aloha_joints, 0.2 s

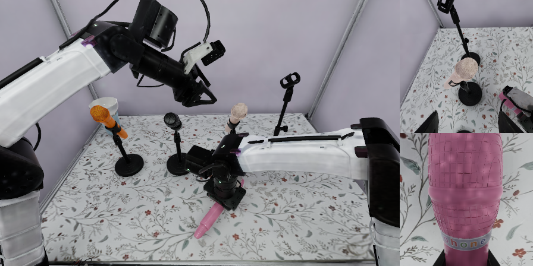R joints 64 120 94 -63 9 101, 202 -52 58, 16 -5 -99, -61 -79 -5, 33. L joints -43 114 134 -57 20 28, 335 -2 363, 31 -76 -57, -95 -23 -20, 61. Camera -91 9 579, 77 2 -64, 2 -100 -1
[-0.759, 1.995, 2.335, -0.999, 0.349, 0.489, 0.66, 1.109, 2.088, 1.638, -1.096, 0.149, 1.762, 0.36]

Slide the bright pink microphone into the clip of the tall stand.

[-0.759, 1.995, 2.335, -0.999, 0.349, 0.489, 0.65, 1.156, 2.127, 1.695, -1.114, 0.185, 1.858, 0.29]
